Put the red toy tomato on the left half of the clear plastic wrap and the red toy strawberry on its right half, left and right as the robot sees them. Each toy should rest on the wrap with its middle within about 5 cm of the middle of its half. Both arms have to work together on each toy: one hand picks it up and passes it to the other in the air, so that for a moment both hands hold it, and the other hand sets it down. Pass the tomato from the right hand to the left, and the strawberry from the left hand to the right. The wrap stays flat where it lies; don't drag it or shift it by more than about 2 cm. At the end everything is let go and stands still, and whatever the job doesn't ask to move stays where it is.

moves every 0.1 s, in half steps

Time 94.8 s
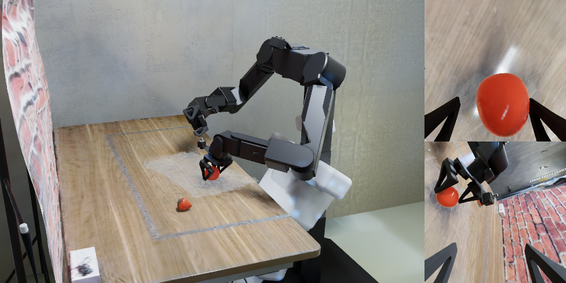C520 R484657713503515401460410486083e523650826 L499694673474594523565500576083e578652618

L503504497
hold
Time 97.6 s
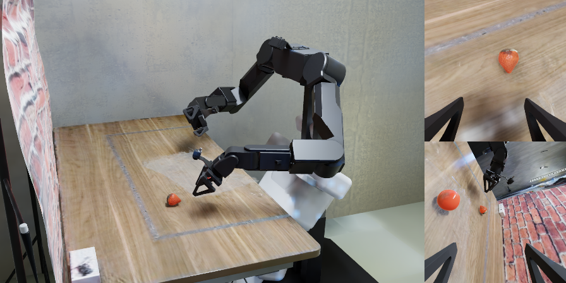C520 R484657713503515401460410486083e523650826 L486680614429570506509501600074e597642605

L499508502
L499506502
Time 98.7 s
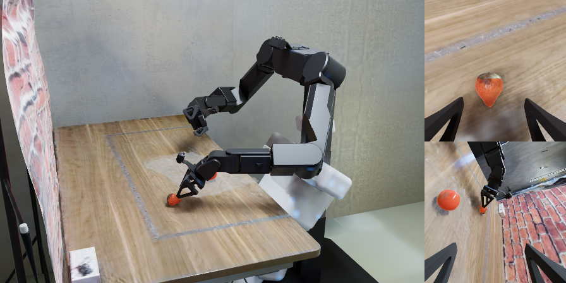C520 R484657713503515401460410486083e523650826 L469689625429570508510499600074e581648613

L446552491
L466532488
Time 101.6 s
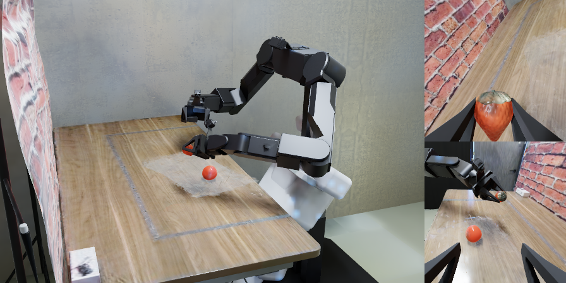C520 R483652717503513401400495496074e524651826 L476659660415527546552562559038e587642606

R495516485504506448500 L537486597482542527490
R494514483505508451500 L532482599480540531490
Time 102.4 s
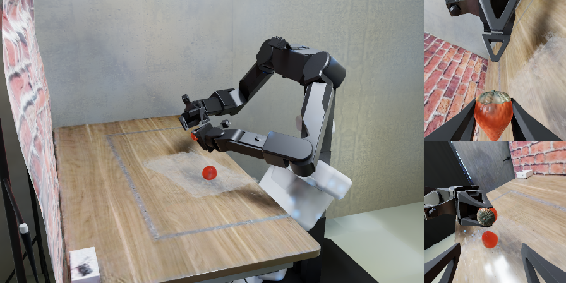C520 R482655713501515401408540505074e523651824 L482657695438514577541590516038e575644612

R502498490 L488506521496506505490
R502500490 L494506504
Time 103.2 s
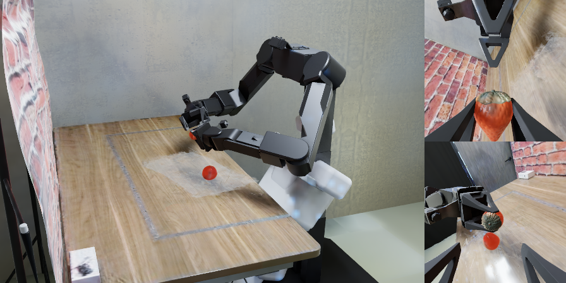C520 R482654712503514401408540503074e522652823 L481657697439515578539591513038e573644613

hold
L502504501
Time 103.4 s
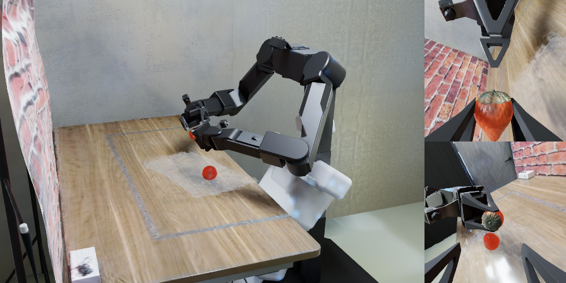C520 R482654711503514401408540503074e522652823 L481657697439514578539591514038e573644614

L502506501
L502504501
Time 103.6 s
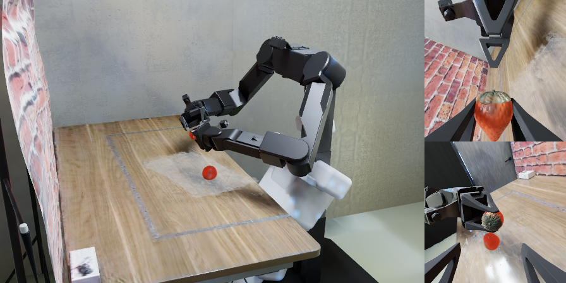C520 R482654711503514401408540503074e522652823 L481657697439514578540591514038e573645614

hold
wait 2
R500504472
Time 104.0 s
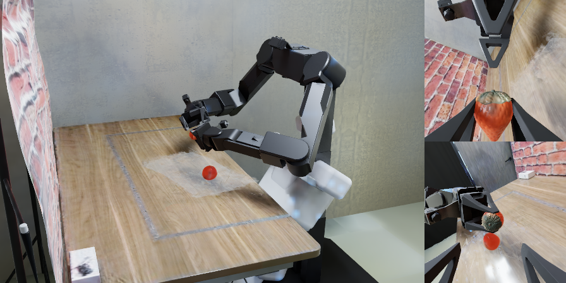C520 R482654711502514401408540503074e522652822 L481657697439514578540591514038e573645614

R502508441
R505508421
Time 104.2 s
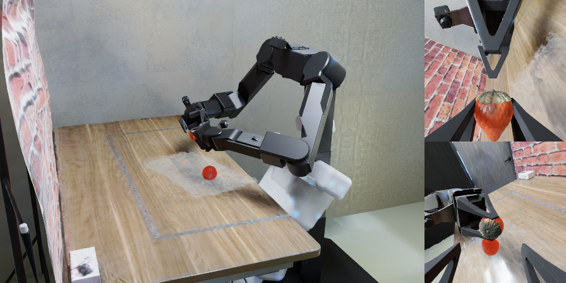C520 R483655704502513401408540503074e521655817 L481658697439515578540591514038e573645614

R507510424
R500512442
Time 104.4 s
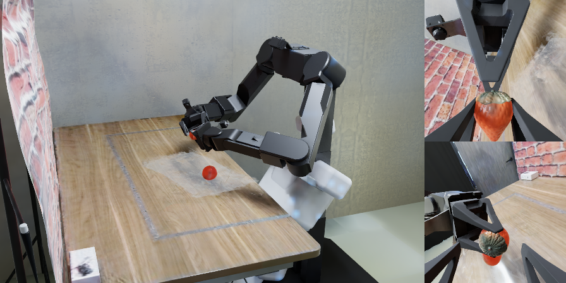C520 R483656697503513401408540502074e519657811 L481658697439515578540591514038e573645614

R498510452
R498508471
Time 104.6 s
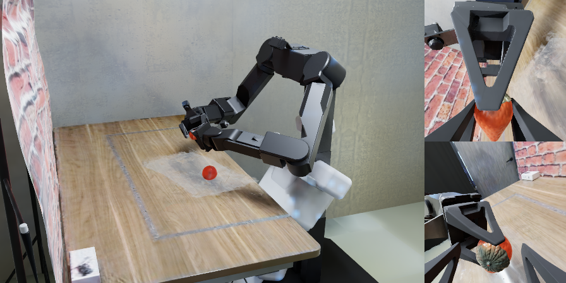C520 R484656693503513401408540502074e519659807 L481658697439515578540591514038e573645614

R498506482
R498504495
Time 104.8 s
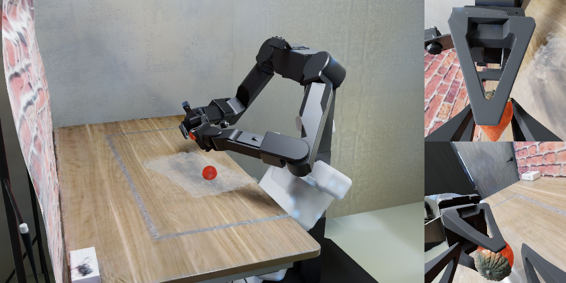C520 R484657691503513401408540502074e518659806 L481658697439515578540591514038e573645614

R496504499
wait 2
R498502499502500501493
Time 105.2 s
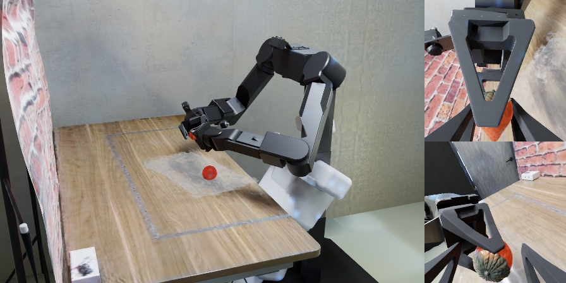C520 R483657691503513401408540502073e518659806 L481658697439515578540591514038e573645614

R500502500502500501493
R497502501500502500460
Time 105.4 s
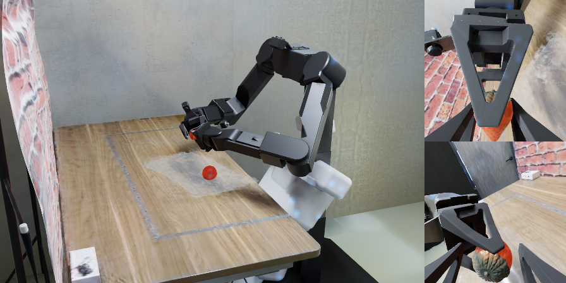C520 R483657691503513401408540503061e518659806 L481658697439515578540591514038e573645614

R499500502500500500460
R502502501501500498460
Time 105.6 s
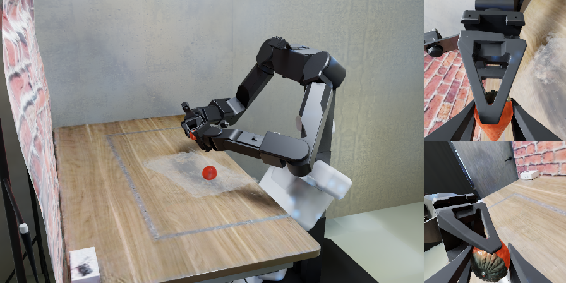C520 R483657691502514401408540503039e518659806 L481658697439514578540591514038e573645614

R502500501500500500461
R502500501500500500462
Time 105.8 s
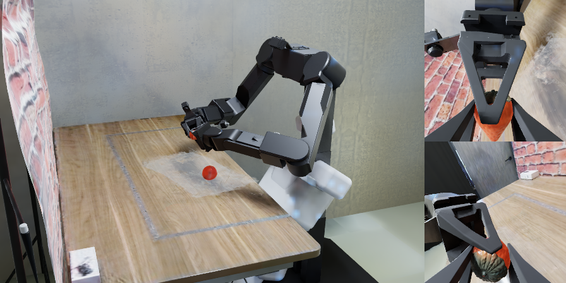C520 R483657691502514401408540503038e518659806 L481658697439514578540591514038e573645614

R502498501500500500462
R502498501500500500462 L500500500500500500525
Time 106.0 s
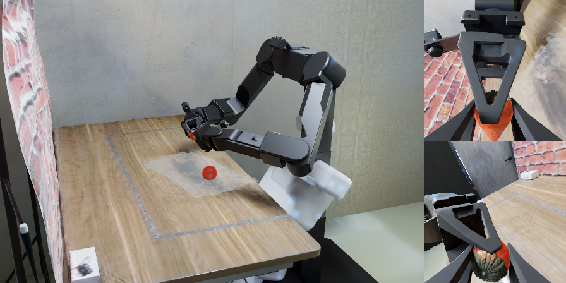C520 R483657691502514401408540503038e518659806 L481658697439514578540591514038e573645614

L500500500500500500525
L500500500500500500523
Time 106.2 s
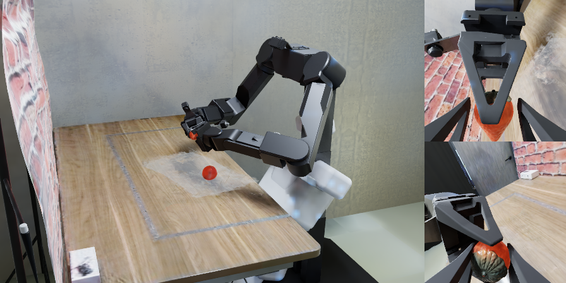C520 R483657691502514401408540503038e518659806 L481658697439514578540591514059e573645614

L500500500500500500505
hold
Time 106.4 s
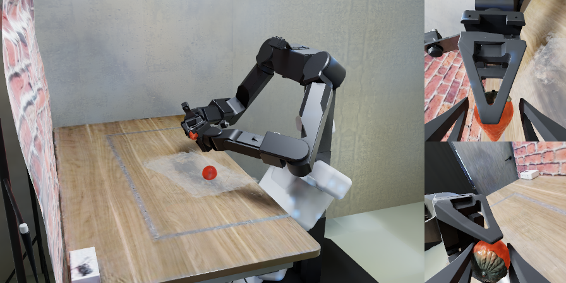C520 R483657691502514401408540503038e518659806 L481658697439514578540591514061e573645614

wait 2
L516496478
L535492455
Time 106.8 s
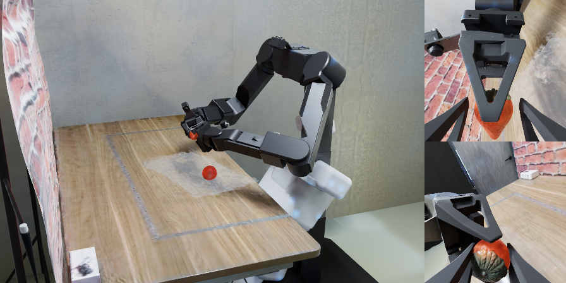C520 R483657691502514401408540503038e518659806 L482658695439515578540591514061e575644612

R487504519507500505490 L556488427
R476508536511502510490 L569478421
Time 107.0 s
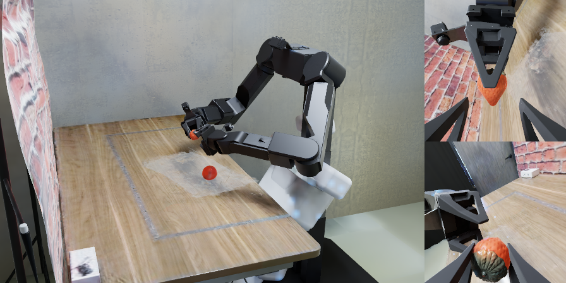C520 R483658692503516401408539504038e518659806 L487658686439516577541590514061e581641608

R459526560524506522490 L564474436
R444542578534508529490 L557476448
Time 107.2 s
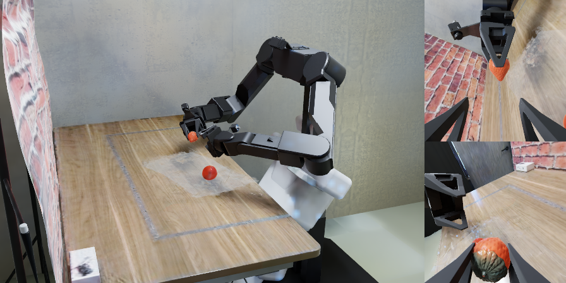C520 R480663697500526403405531508038e517656810 L492656679438516577540590514061e588638603

R441554581537508533490 L543480469
R440570576541508534490 L535484481
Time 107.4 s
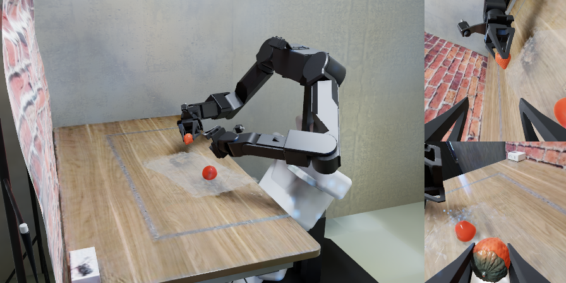C520 R475668704494538408402517513038e517653815 L495656675438516577540590514061e592635601

R451592565537508528490 L520486497
R452608561532508522490 L513488505
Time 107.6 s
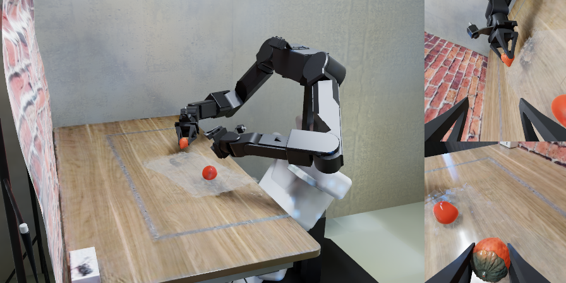C520 R470676709486547413402503517038e517652816 L496656674438516577540591513061e594635601

R473610544520504509490 L510490508
R486602533510504497490 L510490508
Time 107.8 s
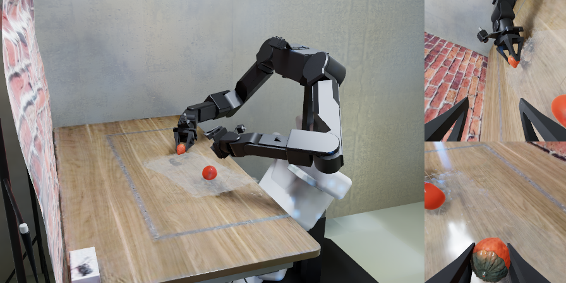C520 R467684712484550415402498518038e517652817 L496655674438516577540591514061e594635601

R493582525506504494490 L508488507
R496562518506504494490 L508490507
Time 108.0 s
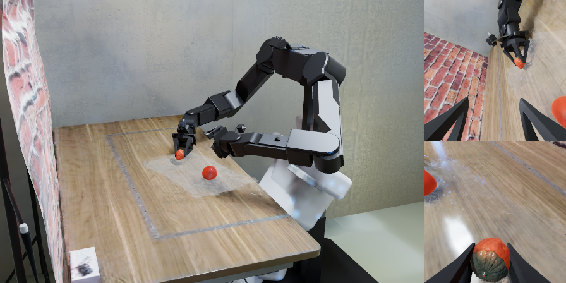C520 R466690715483552416402499519038e518652817 L497655675439515578540591514061e594635601

R502534505 L507492505
R504520499 L504496501
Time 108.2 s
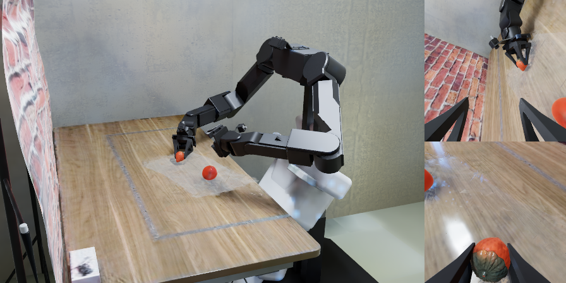C520 R466692715483552416402499519038e518653816 L497654675439515578540591514061e594634601

R506516502
R503516503
R505516504501500498529
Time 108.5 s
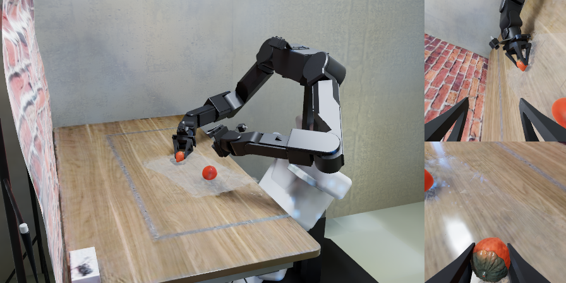C520 R466692715483552416402499519039e518653816 L497654675439515578540591514061e594634601

R503516503501500498529
R505514504501500496527
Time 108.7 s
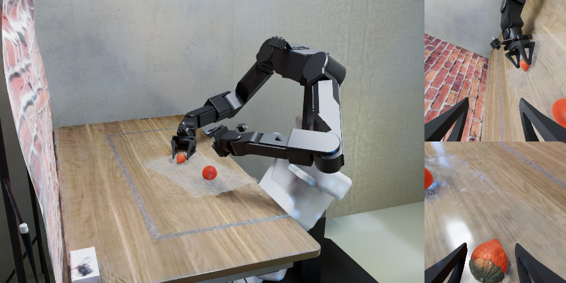C520 R466693715483552416402500519062e518653816 L497654675439515578540591514061e594634601

R502508501501500498508
hold
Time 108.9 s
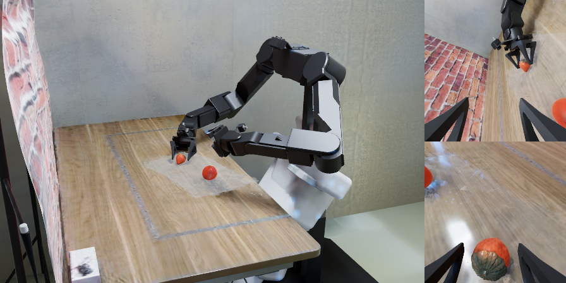C520 R466694715484552416402500519066e518653816 L497654675439515578540591514061e594634601

hold
hold
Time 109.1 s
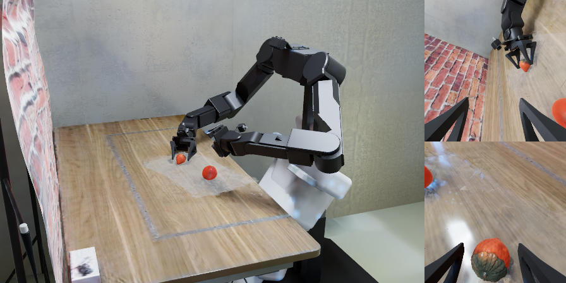C520 R466694715484553416402500519066e518653816 L497654675439515578540591514061e594634601

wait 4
R504484518
R509468539
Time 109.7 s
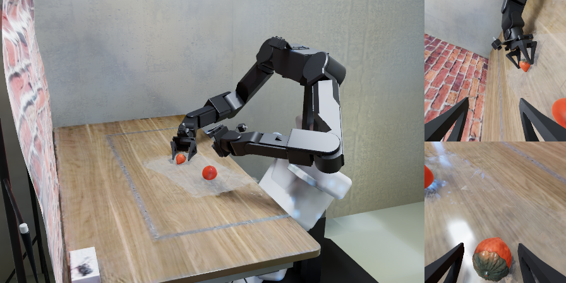C520 R468694716485553416402502519066e519653817 L497654675439515578540591514061e594634601

R511436564
R501406584500500506500
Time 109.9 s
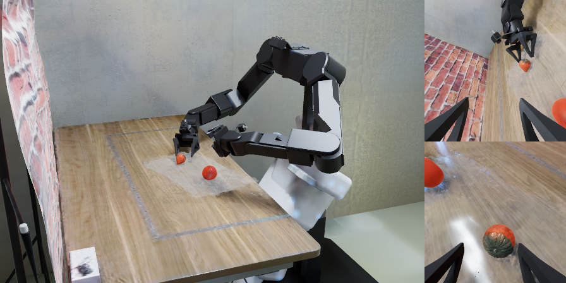C520 R470689722486553417402504519066e521650823 L497654675439515578540591514061e594634601

R498394570498500510500
R503402550499500508500
